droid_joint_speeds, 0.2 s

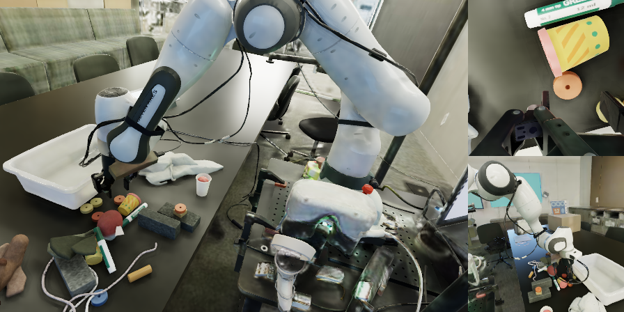R joints 20 53 -9 -100 8 157 31, 643 113 48, 10 -4 -99, 40 92 0, 54. Camera 181 675 644, 16 -84 -52, -95 -28 16

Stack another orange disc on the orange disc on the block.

[-0.02, 0.13, 0.02, 0.08, 0.00, 0.04, -0.01, 0.36]
